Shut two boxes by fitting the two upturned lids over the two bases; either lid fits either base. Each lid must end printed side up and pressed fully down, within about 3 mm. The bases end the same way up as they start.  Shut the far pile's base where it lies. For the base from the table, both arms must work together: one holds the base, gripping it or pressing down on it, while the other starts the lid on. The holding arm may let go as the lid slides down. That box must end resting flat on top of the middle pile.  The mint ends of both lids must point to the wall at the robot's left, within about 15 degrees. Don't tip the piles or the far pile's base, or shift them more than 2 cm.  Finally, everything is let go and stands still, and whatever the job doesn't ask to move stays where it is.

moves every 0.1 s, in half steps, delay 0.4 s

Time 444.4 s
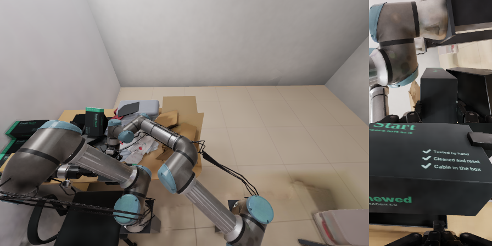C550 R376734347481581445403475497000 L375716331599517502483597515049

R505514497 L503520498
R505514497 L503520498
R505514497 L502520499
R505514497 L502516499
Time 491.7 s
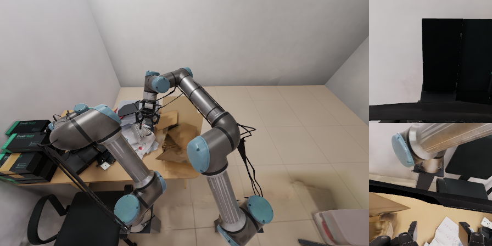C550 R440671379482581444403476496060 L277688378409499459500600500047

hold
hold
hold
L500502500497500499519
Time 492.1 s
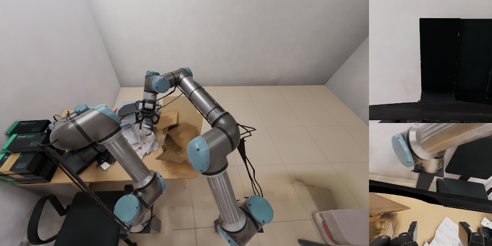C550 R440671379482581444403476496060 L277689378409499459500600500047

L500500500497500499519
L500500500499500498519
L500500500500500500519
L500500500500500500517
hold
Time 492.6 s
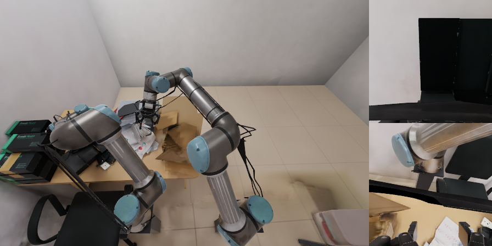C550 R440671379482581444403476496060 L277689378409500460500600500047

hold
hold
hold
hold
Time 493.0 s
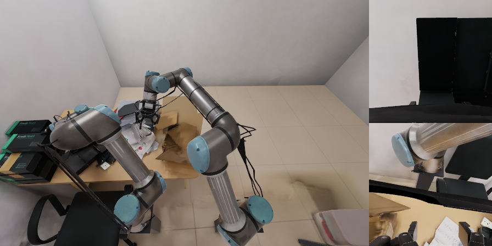C550 R440671379482581444403476496060 L277690377409500460500600499066

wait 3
L510500505
L521500510
L533500514
L540500517
L537498516
L539496515
L540496514
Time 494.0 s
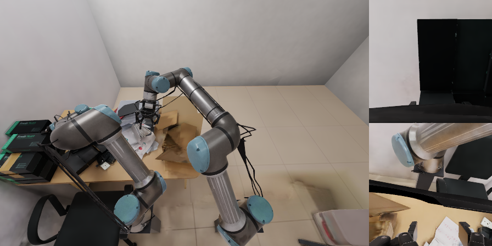C550 R440671379482581445403476496060 L277690378409499460500600499066

L543494515
L543494515500502500500
L534488501501510497500
L527482490502516496500
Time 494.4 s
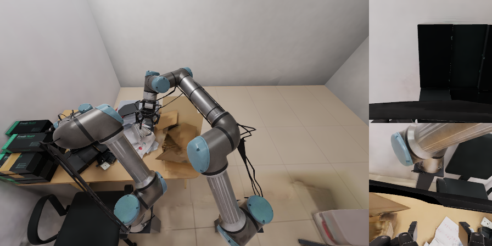C550 R440671379482581445403476496060 L282690380409499460500600499066

L521478477503522493500
L515482478504520495500
L509480473503520493500
L504480469503522493500
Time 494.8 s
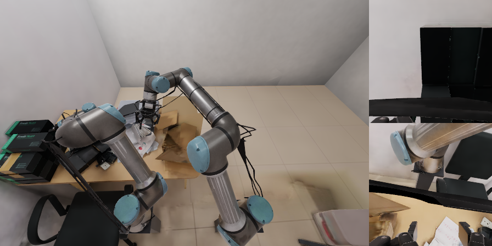C550 R440671379482581445403476496060 L287689381408500461500600499066

L501478466503524493500
L501476461503526493500
L500474460503528493500
L500474460503528493500
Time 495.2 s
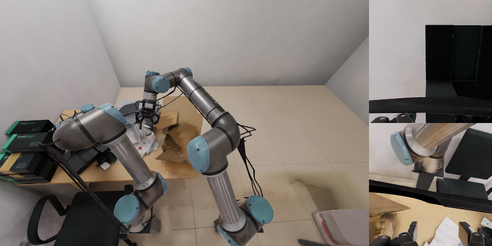C550 R440671379482581445403476496060 L289687379405502469503600500066

L501474458503528493500
L501474458503528493500
L501480468501520494500
L503486479502514496500
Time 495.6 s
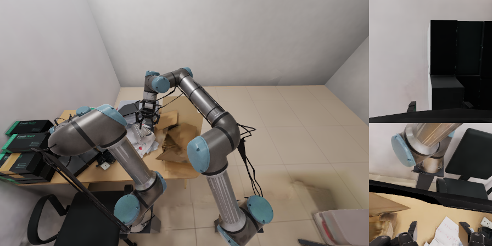C550 R440671379482581445403476496060 L289685375402505479505600500066

L501492487501508497500
L503496493
L502496496
hold
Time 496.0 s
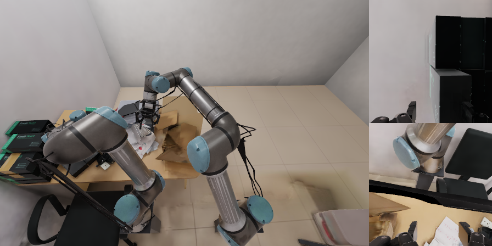C550 R440671379482581445403476496060 L289682370401508489508600500066

hold
hold
hold
L487498499
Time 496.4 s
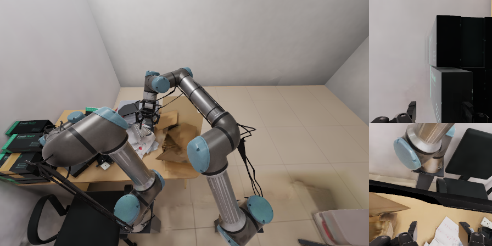C550 R440671379482581445403476496060 L289681369401509493509600500066

L476500496
L472500497
L466500499
L464502500
L464500500
L464502500
L468502499
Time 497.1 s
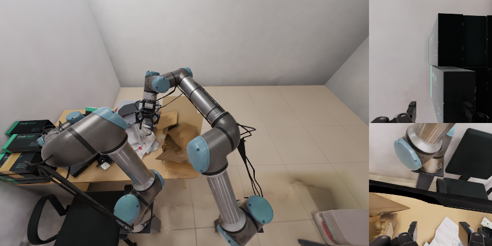C550 R440671379482581445403476496060 L288681369401509493509600500066

L471502500
L474502500
L476500499
L478500500
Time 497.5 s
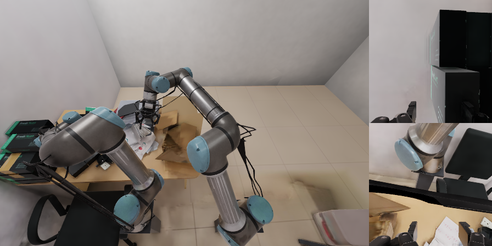C550 R440671379482581445403476496060 L283681368401509493509600501066

L478502500
L480502499
L481502500
L483502499
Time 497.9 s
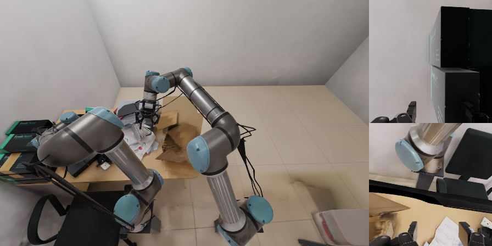C550 R440671379482581445403476496060 L280681368401509493509600501066

L484502501
L488502500
L488502500
L490502499
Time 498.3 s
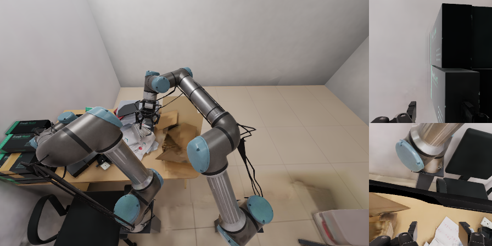C550 R440671379482581445403476496060 L278681368401509493509600501066

L488502500
L488502500
L489502502
L489502502
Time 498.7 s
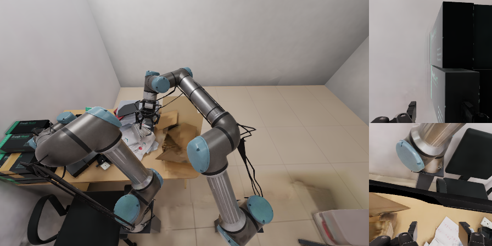C550 R440671379482581445403476496060 L276681368401509493509600501066

L491502501
L490500499
L490500499
L490500499
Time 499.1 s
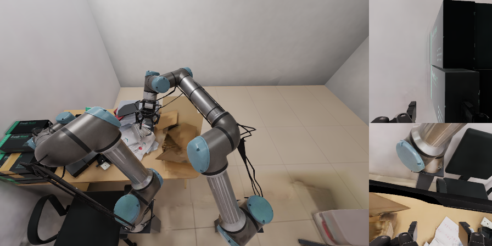C550 R440671379482581445403476496060 L275681368401509493509600501066

L488502500
L491502501
L494502502
L494502502
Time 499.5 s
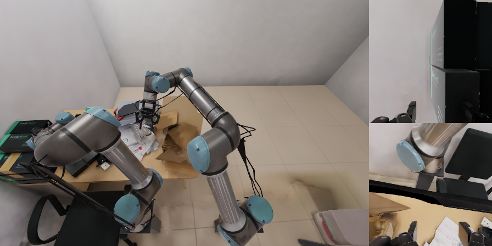C550 R440671379482581445403476496060 L274681368401509493509600501066

L497502502
hold
hold
hold
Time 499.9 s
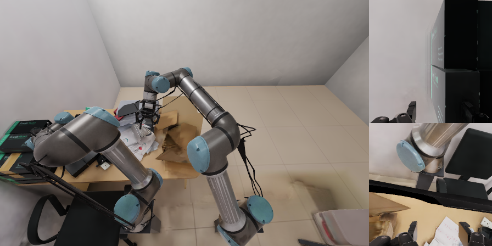C550 R440671379482581445403476496060 L274681368401509493509600501066

L510500501
L523498502
L535498503
L543496503501500497500
L542486501500500493500
L540478503502500489500
L537472502502500484500
L534464501502500482500
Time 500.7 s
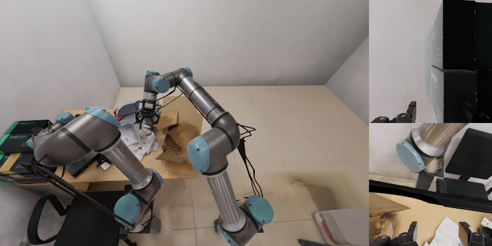C550 R440671379482581445403476496060 L275681368401509493509600500066

L528466503502500484500
L527464501502500484500
L525464502502500482500
L527460501502500482500
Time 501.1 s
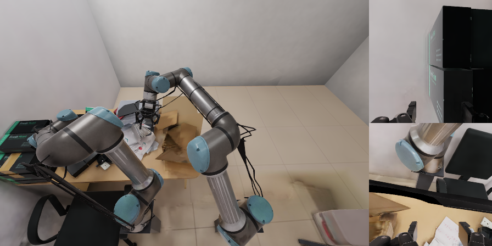C550 R440671379482581445403476496060 L280679368401514493514599501066

L527458501503500479500
L525460502501500480500
L527460501501500480500
L527458501501500480500
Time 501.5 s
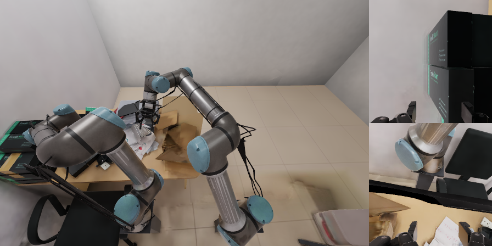C550 R440671379482581445403476496060 L283675369402521493521598501066

L528458503503500479500
L528456503503500479500
L528458503503500479500
L520468501502500484500
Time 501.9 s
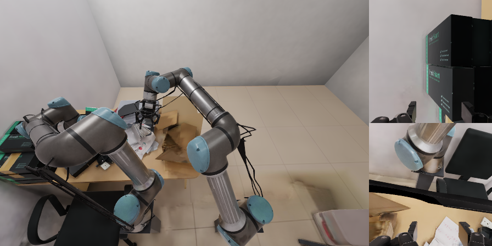C550 R440671379482581445403476496060 L286671369405529493529596502066

L514478500501500490500
L508486502
L506492501
L503494501
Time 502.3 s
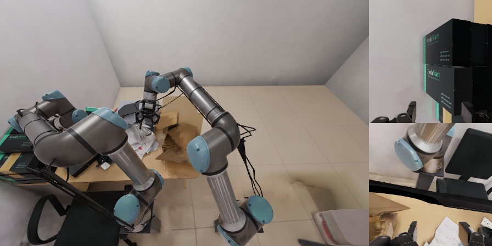C550 R440671379482581445403476496060 L289666369408538493538593502066

hold
hold
hold
hold
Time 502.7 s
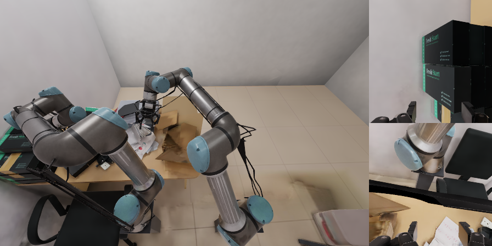C550 R440671379482581445403476496060 L291665369409541493541591502066

hold
hold
hold
hold
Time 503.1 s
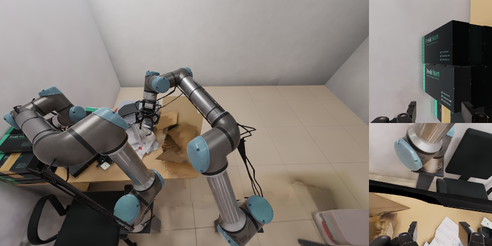C550 R440671379482581445403476496060 L291664369409541493541591502066

hold
hold
hold
hold
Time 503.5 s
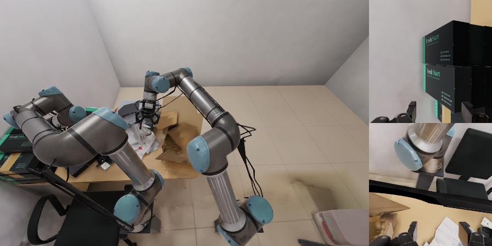C550 R440671379482581445403476496060 L291664369409541493541591503066

hold
hold
hold
hold
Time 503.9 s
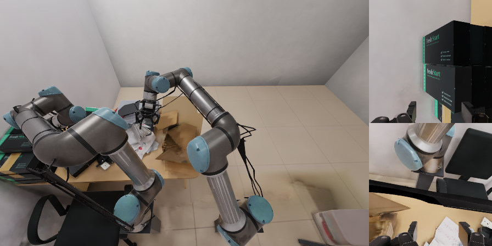C550 R440671379482581445403476496060 L291664369409541493541591503066

done
